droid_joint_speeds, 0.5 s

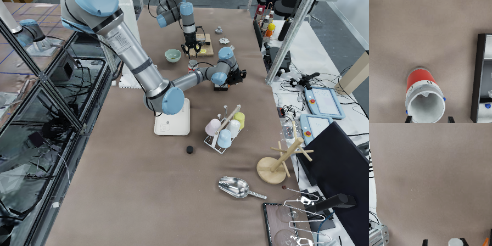R joints 47 -46 68 -49 104 -210, 721 -153 124, 45 25 -86, -88 -1 -47, 43. L joints -27 -136 -104 -84 -101 197, 408 12 190, 18 -13 -98, 98 1 18, 47. Camera 413 -1138 1000, -3 58 -81, 100 6 0

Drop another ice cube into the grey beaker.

[0.00, 0.00, 0.00, 0.00, 0.00, 0.00, 0.50, 0.00, -0.02, -0.01, 0.04, 0.00, 0.01, 0.00]
